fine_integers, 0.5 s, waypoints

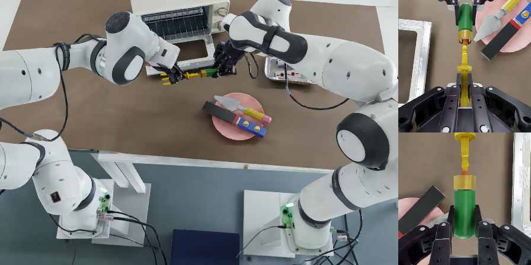R 413 -31 146, -17 46 -87, 95 32 -1, 26. L 374 83 172, 15 -42 -90, -94 -34 0, 12. Camera -223 -1 1111, 38 1 -92, 7 -100 2
41318,-3117,14631,-15645,-21830,-3998,2605,37393,8332,17197,23132,-16255,5437,1166

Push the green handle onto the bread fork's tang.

41112,-2373,14853,-15678,-21868,-4123,34,37365,8343,17212,23115,-16247,5455,9
